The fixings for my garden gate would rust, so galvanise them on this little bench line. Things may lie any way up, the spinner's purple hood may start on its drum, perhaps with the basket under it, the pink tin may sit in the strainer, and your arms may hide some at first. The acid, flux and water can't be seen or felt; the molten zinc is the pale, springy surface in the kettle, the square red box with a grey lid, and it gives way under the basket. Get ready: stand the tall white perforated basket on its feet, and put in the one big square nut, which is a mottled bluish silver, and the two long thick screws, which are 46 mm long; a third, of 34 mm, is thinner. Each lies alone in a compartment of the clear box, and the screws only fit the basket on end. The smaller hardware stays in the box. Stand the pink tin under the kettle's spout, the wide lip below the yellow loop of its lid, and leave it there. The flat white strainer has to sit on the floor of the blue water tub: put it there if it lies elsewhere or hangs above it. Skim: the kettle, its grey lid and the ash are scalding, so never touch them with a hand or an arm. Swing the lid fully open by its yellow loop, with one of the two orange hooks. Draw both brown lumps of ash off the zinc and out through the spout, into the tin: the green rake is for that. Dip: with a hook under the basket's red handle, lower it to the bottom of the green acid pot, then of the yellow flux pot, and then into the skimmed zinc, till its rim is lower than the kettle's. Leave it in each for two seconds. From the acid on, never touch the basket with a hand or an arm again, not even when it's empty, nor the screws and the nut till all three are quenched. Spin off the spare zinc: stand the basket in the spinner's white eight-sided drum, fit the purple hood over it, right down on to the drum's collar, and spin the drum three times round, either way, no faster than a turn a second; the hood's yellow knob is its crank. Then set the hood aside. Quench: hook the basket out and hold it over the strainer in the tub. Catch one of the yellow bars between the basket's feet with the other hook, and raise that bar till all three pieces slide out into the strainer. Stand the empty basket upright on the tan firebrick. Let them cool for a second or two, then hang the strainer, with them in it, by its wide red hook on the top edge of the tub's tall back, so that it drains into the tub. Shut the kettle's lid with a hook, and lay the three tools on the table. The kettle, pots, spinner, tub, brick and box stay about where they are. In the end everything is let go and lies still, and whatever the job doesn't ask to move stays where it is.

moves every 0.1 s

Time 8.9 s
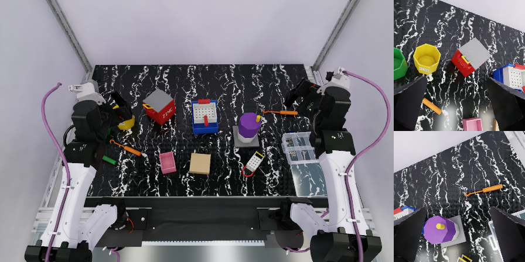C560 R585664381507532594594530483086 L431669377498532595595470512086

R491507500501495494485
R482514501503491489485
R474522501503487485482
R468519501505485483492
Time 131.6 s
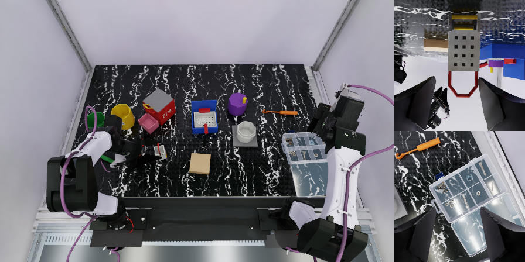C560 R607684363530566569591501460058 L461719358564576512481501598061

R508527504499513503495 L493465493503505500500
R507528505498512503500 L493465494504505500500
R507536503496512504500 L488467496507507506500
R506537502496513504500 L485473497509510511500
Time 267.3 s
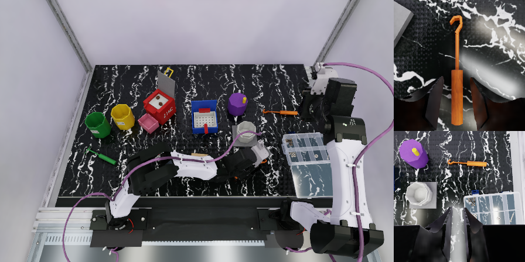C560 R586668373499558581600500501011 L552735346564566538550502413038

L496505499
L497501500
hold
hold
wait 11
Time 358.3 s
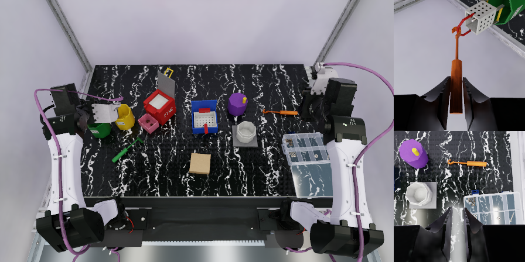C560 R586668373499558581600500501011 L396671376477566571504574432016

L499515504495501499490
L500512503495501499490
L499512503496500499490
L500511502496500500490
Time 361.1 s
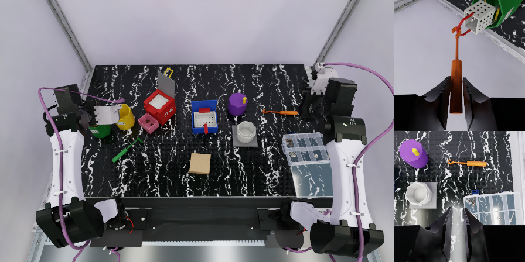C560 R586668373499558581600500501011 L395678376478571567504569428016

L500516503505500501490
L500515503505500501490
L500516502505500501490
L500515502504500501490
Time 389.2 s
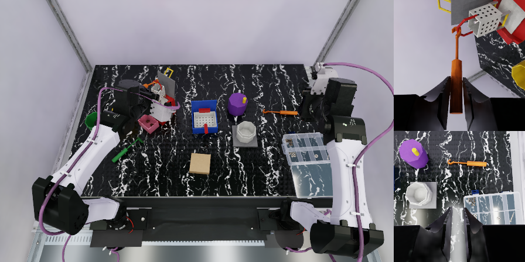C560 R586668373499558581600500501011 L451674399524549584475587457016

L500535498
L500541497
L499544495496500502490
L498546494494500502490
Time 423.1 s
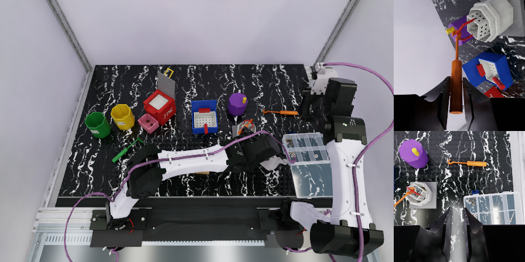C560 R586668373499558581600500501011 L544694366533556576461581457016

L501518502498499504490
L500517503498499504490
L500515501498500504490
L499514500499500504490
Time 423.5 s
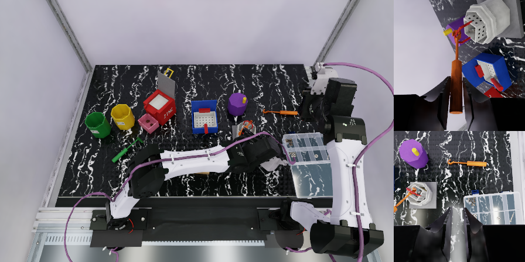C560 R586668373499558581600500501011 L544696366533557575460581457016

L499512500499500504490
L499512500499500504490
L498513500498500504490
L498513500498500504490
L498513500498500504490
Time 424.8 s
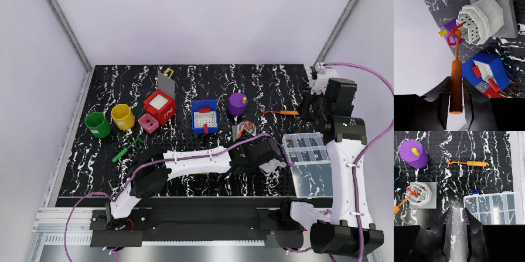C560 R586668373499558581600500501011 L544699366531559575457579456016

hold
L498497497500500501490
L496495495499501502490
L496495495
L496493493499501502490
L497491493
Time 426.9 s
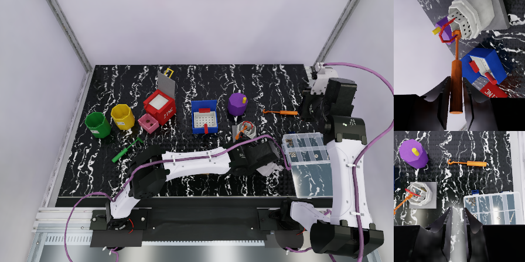C560 R586668373499558581600500501011 L541699364527562573451575455016

L501494501
hold
L501502501
L501503501
L501503501
L500503501
L500503501
L501503501
L500503500
L501503500
L500503501
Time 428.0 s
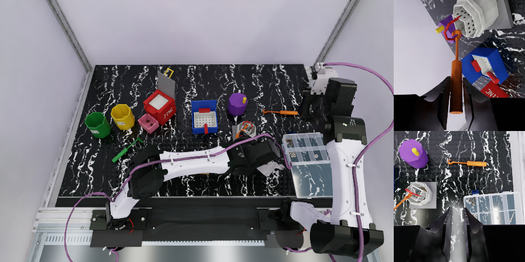C560 R586668373499558581600500501011 L541698364528562574452576455016

L500503501
L500503500
L500504500
L499504500
L499504500
R490504512503495501507 L497503498
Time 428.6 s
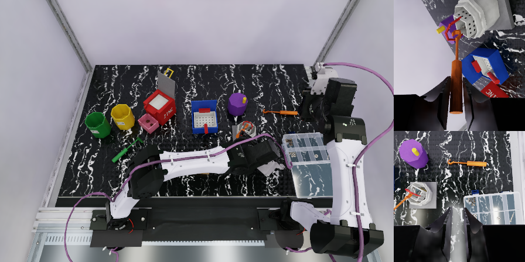C560 R586668373499558581600500501011 L542697364529561574453576455016

R481509523507489501507 L495501496
R477512529508486501505 L494501495499501501490
R472515535510483502505 L493497493
R470511540512481501505 L492491492500501500490
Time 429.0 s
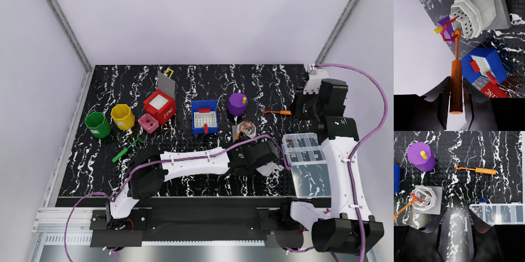C560 R581673379490555583599501510019 L541699364528562573452575455016

R475506534512484501500 L493487492
R473508534512483501509 L492480491501502496490
R473511533511482501508 L491475490501502495490
R474512530510483500506 L492476491501502494490
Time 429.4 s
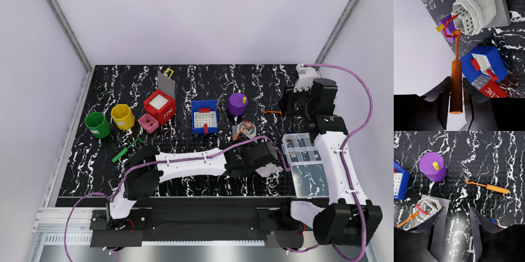C560 R575678388478548585597502524029 L540696362530561573453576456016

R472517531509482500508 L493474488501505493490
R471518531510482500508 L493477485501509494490
R473515528510483500506 L493482484501510495490
R472517528509482500507 L491484480501514495490
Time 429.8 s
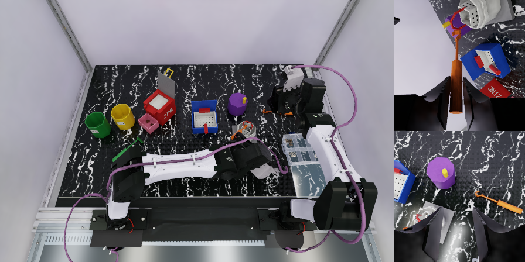C560 R569686396467545583593502537037 L537690359536558573454579460016

R471518529509482501506 L490487477500517495490
R472514526509483501505 L489492477500517496490
R471519526508482501500 L485495476500519497490
R471519526508482500500 L483498475500519497490
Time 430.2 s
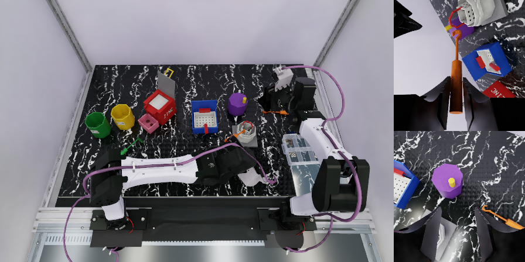C560 R563693404455541579588501548042 L530689353546557568450580467016

R473516524509483500500 L482503475499518498490
R476516521507485500500 L483503478499516499490
R481510517506488500500 L487502482499513498490
R484505515506490500500 L488504485499510499490
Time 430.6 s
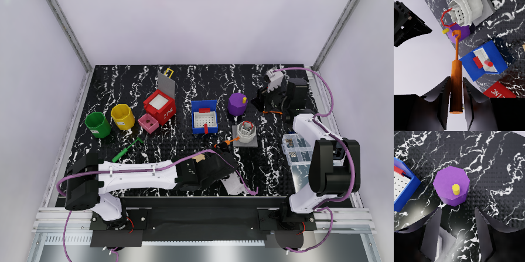C560 R559701409447540575582501557042 L523691348554557562447580472016

R485502514505491500500 L489506486499508500490
R486499513505492500500 L492505488499507499490
R487495512505493500500 L494504489498507499490
R488495510505494500500 L494504490498506499490
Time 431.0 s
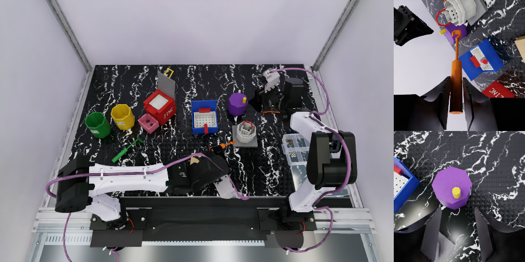C560 R557705412445541573580501560042 L519692346555558560445580475016

R489496509504494500500 L495503491498506499490
R489497509504494500500 L495504491498505500490
R492497507503495500500 L497503493499504500490
R495496505503497500500 L499502495499503500490
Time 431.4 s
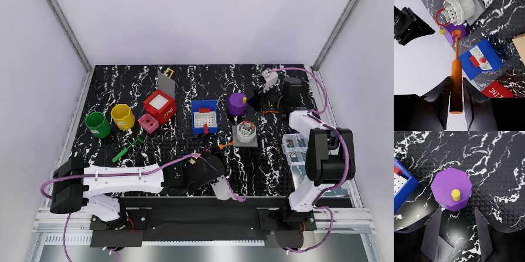C560 R556706413444541572579501561042 L517692345557557559445580475016

R495493503503497500500 L500503495499503500490
R495493503503497500500 L500503495498503500490
R495493503503497500500 L500503495498503500490
R495493503503497500500 L500503495498503500490
R495493503503497500500 L500503495498503500490
R495493503503497500500 L500503496
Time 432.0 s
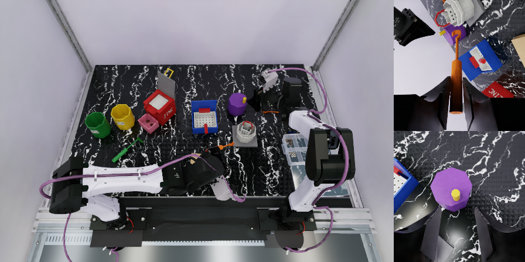C560 R556706414444541572579501562042 L517692344557558558445580475016

R495493503503497501500 L500502497
R495494503502497501500 L500502498
R496497501
R498500500
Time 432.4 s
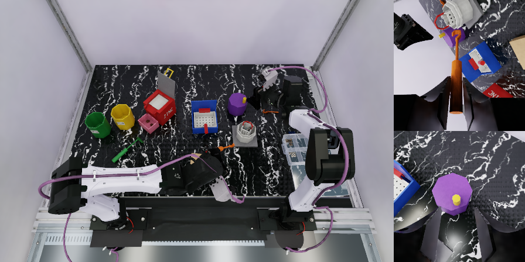C560 R555704415442538572577500563042 L517692344558558557445580475016

R499502499
R500502499
R500502500
hold
hold
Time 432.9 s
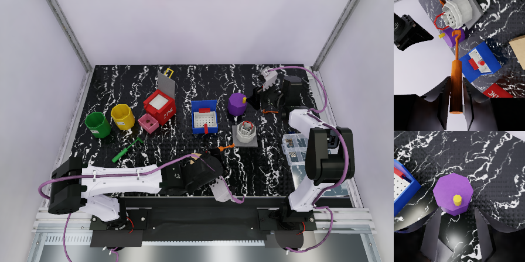C560 R555704414441538571577500564042 L517693344558558556444579475016

hold
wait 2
R495508509502501500500
R491514516504501500500
R491514517505501500500
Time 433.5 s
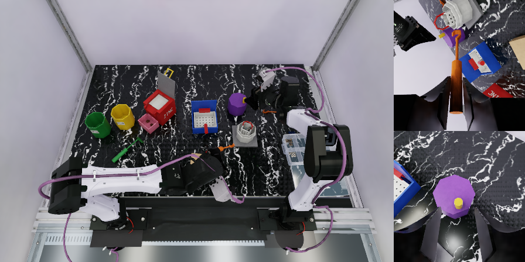C560 R553706416440538571576499565042 L517693344558558556444579475016

R494516515503502500500
R498510512502503500500
R499509510502504500500
R499510508500503500500
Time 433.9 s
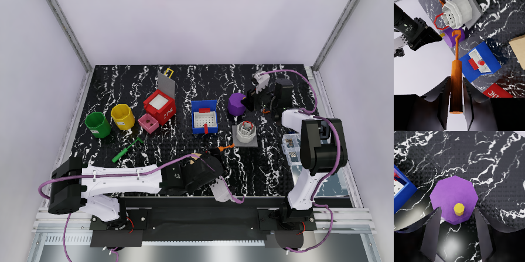C560 R550713419439537570575498566042 L517693344558558556444579475016

R499509508500503500500
R500508507500504501500
R500506508500504501500
R500505508500504501500
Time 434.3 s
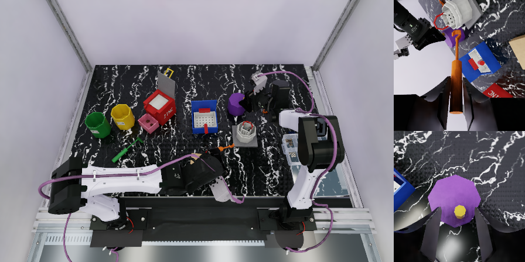C560 R549716420439538570575499566042 L517693344558559556444579475016

R500504507500504501500
R502502504500503500500
R503500502
R504499502
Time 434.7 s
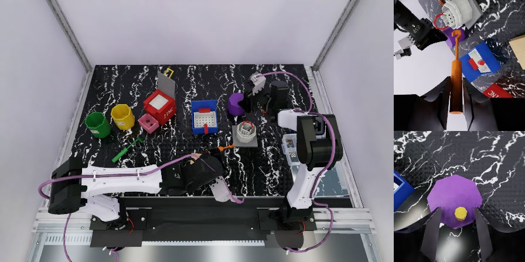C560 R548717420439538570575499566042 L517693344558559556444579475016

R504499502
R504499502
R504499502
R504499501
R503499501
R503500501
R502500500
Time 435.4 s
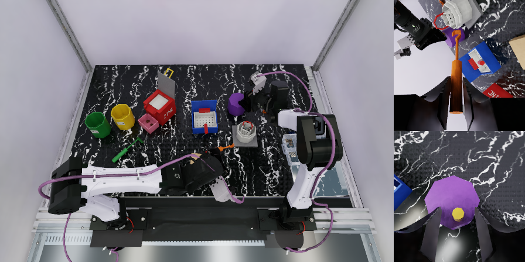C560 R549717421441538571576498565042 L517693344558559556444579475016

hold
hold
R501501498
hold
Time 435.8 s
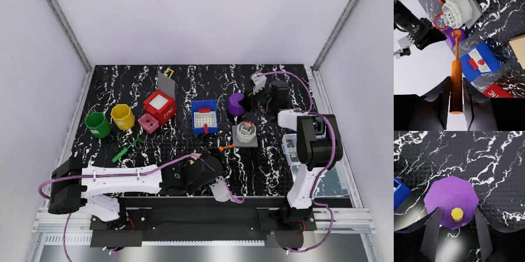C560 R549717421441538571577499564042 L517693344558558557444579475016

R500501498
hold
hold
hold
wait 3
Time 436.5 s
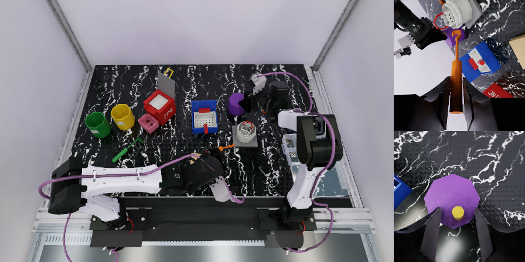C560 R549718421441538571577499564042 L517693344558558557444579475016

R500498500500499500460
R500498500500499500460
R500498500500499500470
R500498500500499500486
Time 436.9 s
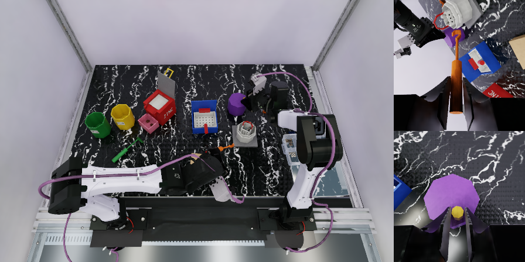C560 R549718421441538571577499564015 L517693344558558557444579475016

R499498500500499500486
R499498500500499500486
R499498500
hold
R499498500
R499498500
R499498500
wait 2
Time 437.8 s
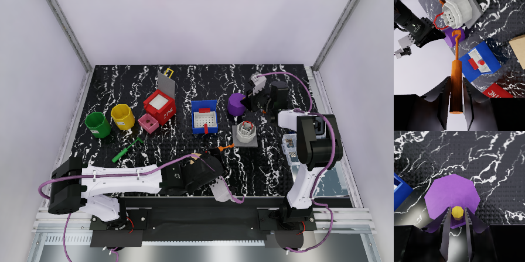C560 R549718420441539571576500565015 L517693344558558557444579475016

hold
hold
R501490496497500500490
R501481490493500499490
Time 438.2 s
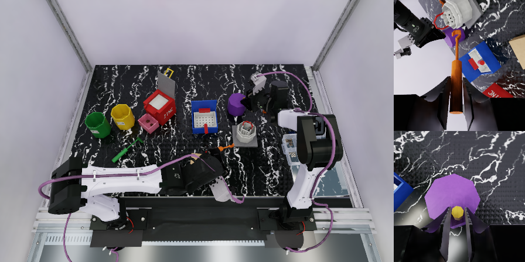C560 R549717420440540570576501565015 L517693344558558557444579475016

R502466483492498499490
R503453479494495498490
R504445474497492498490
R505445469497489498490
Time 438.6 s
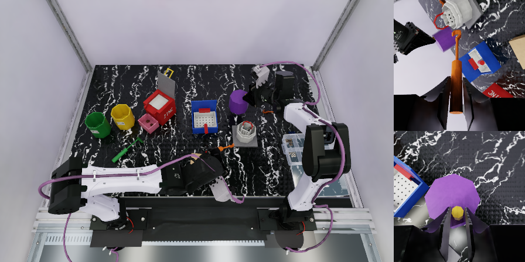C560 R549702414438544565573503568015 L517693344558558557444579475016

R505450462497487498490
R503454458497485499490
R502458453499483500490
R502460450500481501490
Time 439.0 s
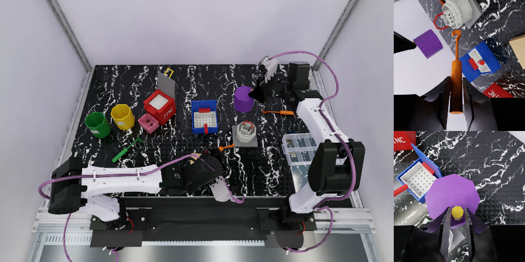C560 R551685404431544557565501576015 L517693344558558557444579475016

R503473451501482502490
R503485455501484502490
R502497461501486503490
R500504471499489503490
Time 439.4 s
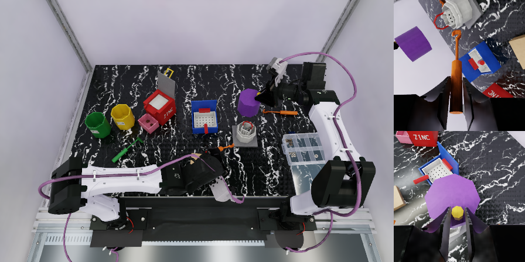C560 R553676392424541550554498584015 L517693344558558557444579475016

R502513478499492503490
R503520483498494502490
R504522485498496502490
R504519488499497502490
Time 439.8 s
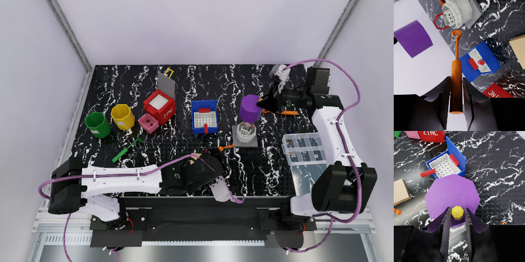C560 R554678388422541547551499586015 L517693344558558557444579475016

R503515490500498502490
R503513491500498503490
R503512494500498502490
R501508498500498502490
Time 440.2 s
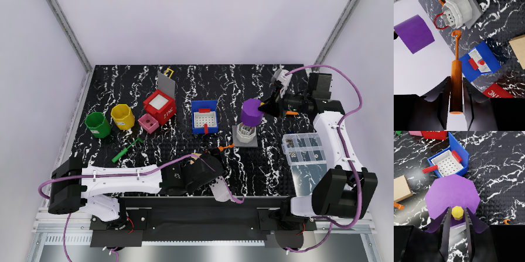C560 R555680384421540547551499586015 L517693344558558557444579475016

R499505500
R498506500
R498506500
R498506500
R498506500
R498506500
R498506500
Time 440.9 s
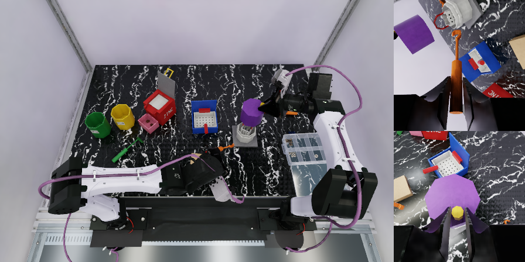C560 R555680384421540546550499587015 L517693344558558557444579475016

R499506501
R500505502
R501504503
R501503503
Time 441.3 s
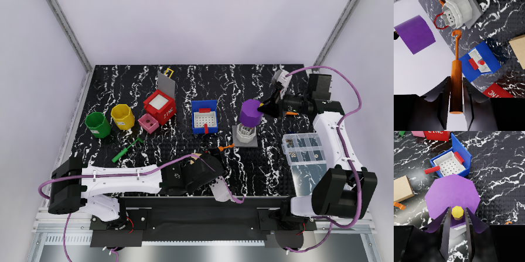C560 R555681384420539545549499587015 L517693344558558557444579475016

R501504502
R501503501
hold
hold
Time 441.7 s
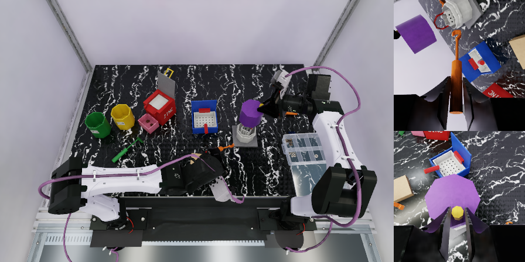C560 R555681384420539545549500587015 L517693344558558557444579475016

hold
R501506502500499500490
R502512504500498500490
R502516505501497501490
R502517504
R500516502502498500490
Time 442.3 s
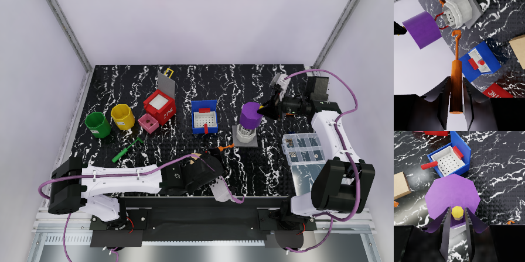C560 R556687386419539544548501588015 L517693344558558557444579475016

R499513502503498500490
R498514501503498500490
R498516501
R498511501
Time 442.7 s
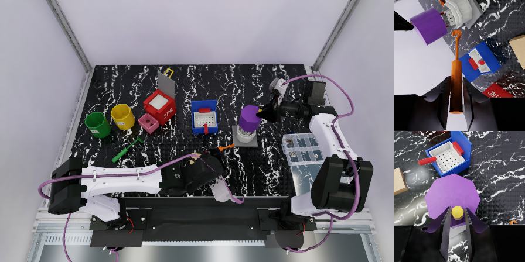C560 R556692386419539543547500588015 L517693344558558557444579475016

R499510500
R498508500501499500490
R498506499
R498507499
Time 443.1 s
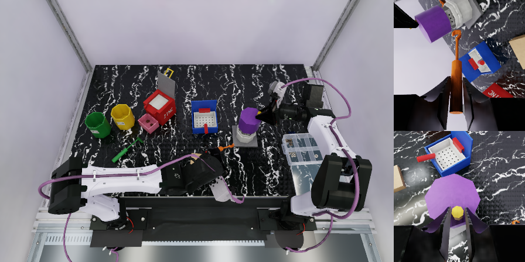C560 R556695385419539543547500588015 L517693344558558557444579475016

R498507499
R498507499
R498508498
R498507499
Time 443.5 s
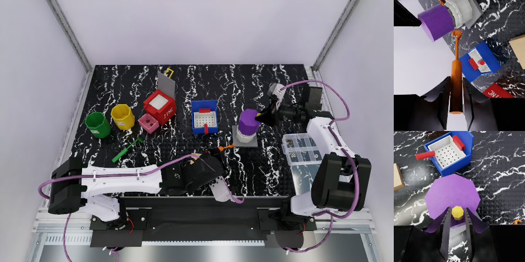C560 R556698385419539543547500588015 L517693344558558557444579475016

R499506499
R498503499
R498500499500500500490
R498499499
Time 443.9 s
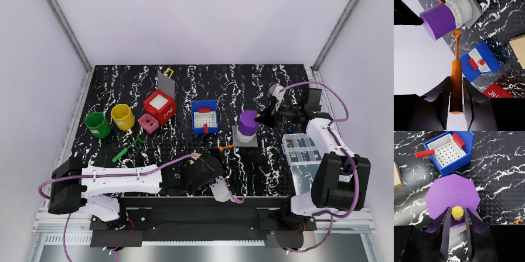C560 R556699385419539543547500588015 L517693344558558557444579475016

R498499499
R498499499
R498500498
R498500498
R499500499
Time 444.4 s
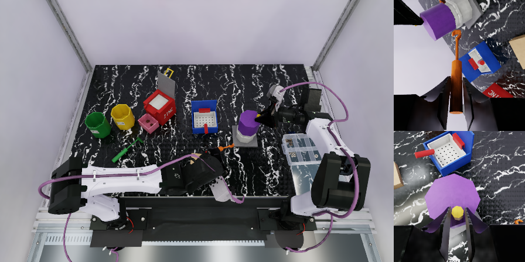C560 R556699385419539543547500588015 L517693344558558557444579475016

hold
R500498500
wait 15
R499500500
R498500500
hold
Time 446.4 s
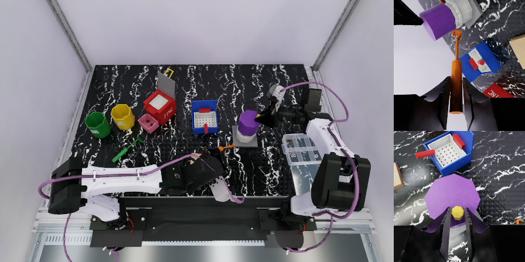C560 R556699385419539544547500588015 L517693344558558557444579475016

hold
hold
hold
hold
hold
